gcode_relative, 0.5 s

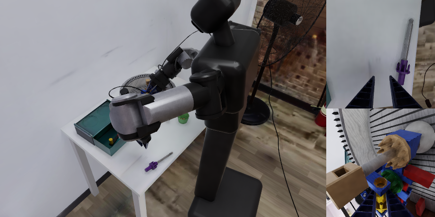R 400 -65 124, 55 50 -67, -63 -28 -72, 17. L 245 249 98, -17 -16 -97, -97 21 14, 28. Camera -151 858 1044, 31 -65 -70, -90 -44 1

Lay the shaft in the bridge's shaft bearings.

T1 G91 G1 X0.0 Y0.0 Z0.0 A0.0 B0.0 C0.0 S0.0
T2 G91 G1 X-26.7 Y35.7 Z-18.8 A4.7 B-2.0 C-6.1 S33.5
